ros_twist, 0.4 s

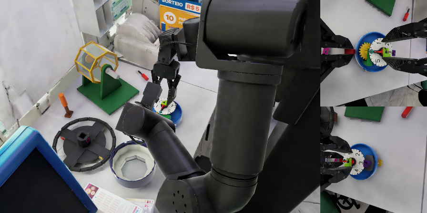R 252 -7 87, -3 28 -96, -100 -7 2, 38. L 243 86 23, 0 -50 -87, -100 -1 0, 14. Camera -21 596 847, 27 -58 -77, -90 -43 0

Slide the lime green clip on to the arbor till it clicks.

right_twist: {linear: {x: -0.005, y: -0.003, z: 0.011}, angular: {x: 0.00, y: 0.00, z: 0.00}}
right_gripper: {position: 0.037}
left_twist: {linear: {x: 0.001, y: 0.001, z: 0.000}, angular: {x: 0.00, y: 0.00, z: 0.00}}
left_gripper: {position: 0.027}
